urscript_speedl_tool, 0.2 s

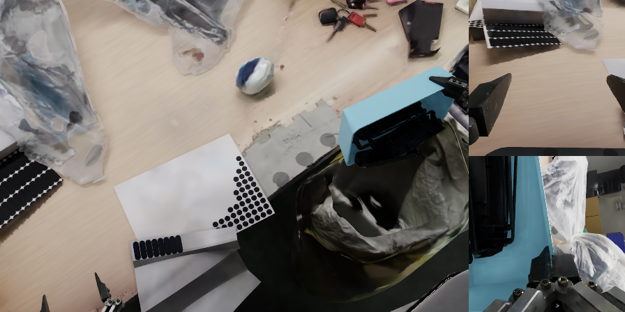R 348 733 474, -73 33 60, -17 -94 30, 4. L -277 853 142, -40 30 86, 91 1 42, 88. Camera 961, 0 91 41, 100 0 0

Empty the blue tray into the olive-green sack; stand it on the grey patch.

speedl(in_tool([0.022, -0.014, -0.069, -0.58, -0.02, -0.23]), a=5) # right
rq_move(255) # right
speedl(in_tool([0.000, 0.000, 0.000, 0.00, 0.00, 0.00]), a=5) # left
rq_move(0) # left
